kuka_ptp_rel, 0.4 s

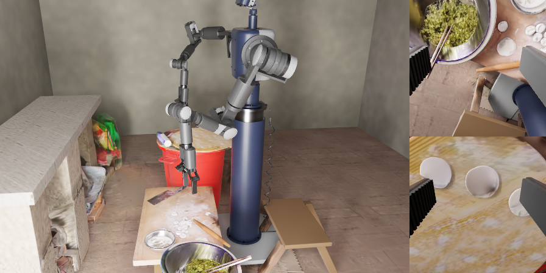R joints -6 41 -18 -111 75 66 46, 346 -379 406, 8 4 -100, 34 -94 -1, 72. L joints -110 -111 66 -111 33 120 13, 355 495 356, -5 2 -100, 36 -93 -4, 74. Camera 439 1839 1084, -10 -93 -34, -99 11 0

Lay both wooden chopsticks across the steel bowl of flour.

R: PTP_REL {A1 3.31, A2 -3.90, A3 -0.28, A4 0.27, A5 3.51, A6 0.88, A7 -5.19}
R: GRIP(74.5)
L: PTP_REL {A1 10.96, A2 4.29, A3 -4.88, A4 1.43, A5 -10.32, A6 -9.75, A7 10.63}
